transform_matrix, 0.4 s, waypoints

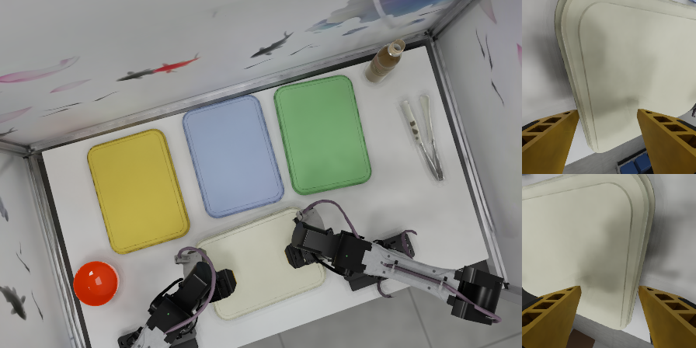R 90 -138 56, 1 33 -94, 1 -94 -33, 74. L 88 112 60, 0 -35 -94, 0 -94 35, 74. Camera 230 -65 1212, 7 -3 -100, -34 -94 0
right matrix: 1.000 0.013 0.012 0.090 0.008 -0.944 0.330 -0.138 0.016 -0.330 -0.944 0.056; gripper: 0.074
left matrix: 1.000 0.000 -0.001 0.088 -0.001 -0.937 -0.349 0.112 -0.001 0.349 -0.937 0.060; gripper: 0.074

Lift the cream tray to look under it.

right matrix: 0.999 0.028 -0.027 0.083 0.037 -0.902 0.429 -0.112 -0.012 -0.430 -0.903 0.050; gripper: 0.073
left matrix: 1.000 -0.010 -0.027 0.083 -0.020 -0.908 -0.419 0.098 -0.020 0.419 -0.908 0.049; gripper: 0.073
